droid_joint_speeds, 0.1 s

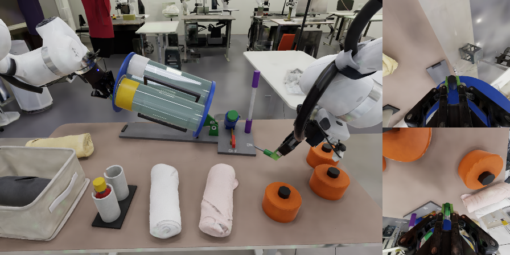R joints -1 -21 4 -151 38 133 108, 421 -307 103, 10 44 -89, -79 59 20, 16. L joints 2 18 -8 -100 -19 140 -63, 732 298 170, 36 -27 -89, 86 -27 43, 23. Camera -94 -39 568, 82 1 -57, 0 -100 -2

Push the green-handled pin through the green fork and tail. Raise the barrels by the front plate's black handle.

[0.05, 0.09, 0.02, 0.04, 0.35, 0.05, 0.36, 1.00, -0.18, -0.07, 0.08, 0.10, 0.35, -0.12, -0.31, 1.00]
